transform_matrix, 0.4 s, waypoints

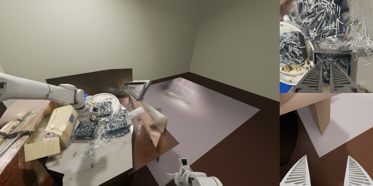R 432 -216 -152, 50 2 -87, 1 -100 -2, 119. L 658 387 100, 38 9 -92, -92 0 -38, 20. Base. Camera 40 23 698, 87 1 -49, 1 -100 0
right matrix: 0.867 0.008 0.498 0.432 -0.003 -1.000 0.022 -0.216 0.498 -0.021 -0.867 -0.152; gripper: 0.119
left matrix: 0.031 -0.924 0.381 0.658 -0.996 0.002 0.086 0.387 -0.080 -0.382 -0.921 0.100; gripper: 0.020
base: 0.000 0.000 0.000

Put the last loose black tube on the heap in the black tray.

right matrix: 0.868 0.008 0.497 0.432 -0.003 -1.000 0.022 -0.216 0.497 -0.021 -0.867 -0.152
left matrix: -0.284 -0.909 0.306 0.607 -0.953 0.303 0.016 0.350 -0.107 -0.287 -0.952 0.080
base: 0.000 0.000 0.001
